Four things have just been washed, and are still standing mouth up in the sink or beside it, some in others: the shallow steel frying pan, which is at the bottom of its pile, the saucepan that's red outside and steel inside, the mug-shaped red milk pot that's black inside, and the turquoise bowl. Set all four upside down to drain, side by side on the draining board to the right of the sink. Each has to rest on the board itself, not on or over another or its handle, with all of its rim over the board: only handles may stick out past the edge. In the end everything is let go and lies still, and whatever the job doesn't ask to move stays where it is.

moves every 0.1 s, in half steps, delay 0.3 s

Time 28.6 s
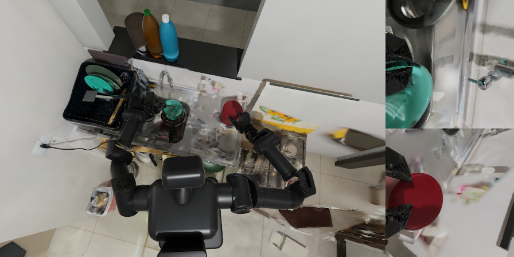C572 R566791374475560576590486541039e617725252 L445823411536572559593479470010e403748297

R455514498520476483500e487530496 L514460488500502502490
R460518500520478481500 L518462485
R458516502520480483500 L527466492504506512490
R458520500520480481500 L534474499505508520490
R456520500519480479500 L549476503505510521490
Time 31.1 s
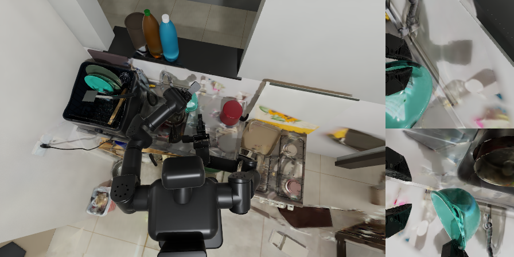C572 R510803378498540592485409539039e574763277 L487788417503573568570548446010e435727316

R495506511 L510502501501504508490e513478506
R497504510 L508502501501504506490e511478507
R497504510 L501496506501502508490
R497504510 L505500503501502508490
R495504511 L507500503501504508490
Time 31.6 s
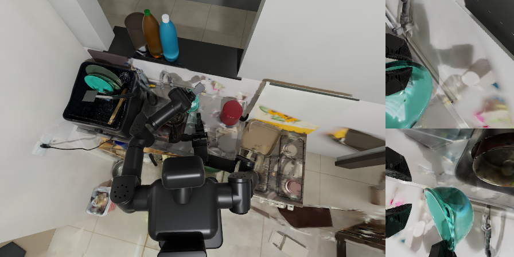C572 R509805381498540591484410540039e571765277 L490788417501572569564553444010e439723317

R497500507 L497498505501502508490
L493496505
L494500503
L496502503
L496504501
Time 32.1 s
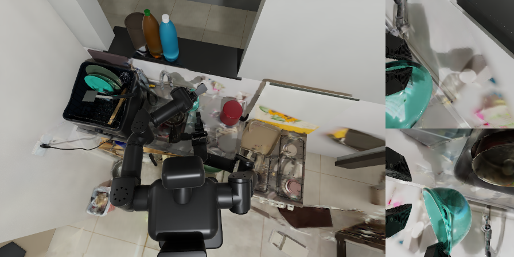C572 R509806383498540591484409540039e570765278 L492787418500571570560556443010e440717319

L496504501
hold
hold
hold
hold
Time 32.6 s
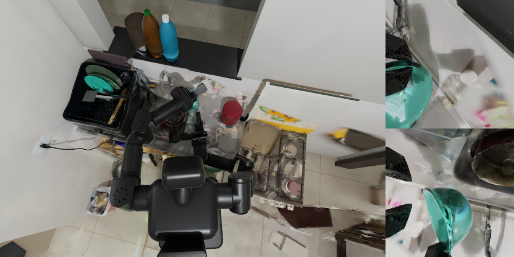C572 R508806383498540592485409539039e570765278 L491787418499571570560557443010e440715319

R497512519502498498500
R493522537504494497500
R494526545504494497500
R496524545504494497500
R492522542
